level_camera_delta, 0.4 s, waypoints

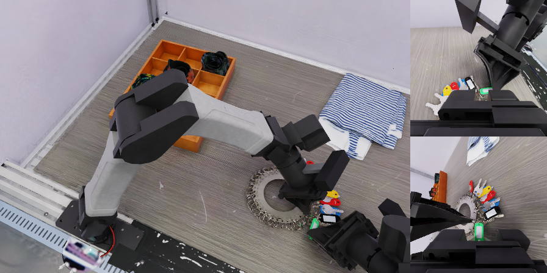R 250 689 215, -28 63 73, 63 69 -36, 18. L 241 688 277, 58 63 -51, -61 -8 -79, 2. Camera 719, 1 82 57, 100 -1 0

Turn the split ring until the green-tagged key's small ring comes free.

R506496506502503498482 L500495509504497499498
